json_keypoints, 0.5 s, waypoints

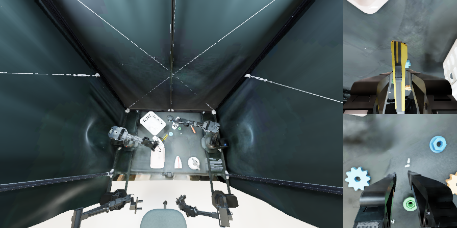R 204 -38 74, 16 32 -94, 88 -48 -1, 16. L 18 73 107, 41 -40 -82, 70 71 0, 20. Camera -241 1 1259, 45 -1 -89, 1 -100 2
{"right": {"points": [184.9, -76.3, 185.9, 188.0, -29.7, 73.9, 219.6, -46.8, 73.4]}, "left": {"points": [-30.9, 121.5, 205.5, 32.0, 87.4, 107.1, 3.9, 58.9, 107.2]}}

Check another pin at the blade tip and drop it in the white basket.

{"right": {"points": [199.1, -84.1, 110.8, 210.1, -31.0, 2.3, 241.3, -49.5, 2.5]}, "left": {"points": [-30.8, 121.5, 205.5, 25.0, 80.3, 107.1, 11.0, 66.1, 107.1]}}
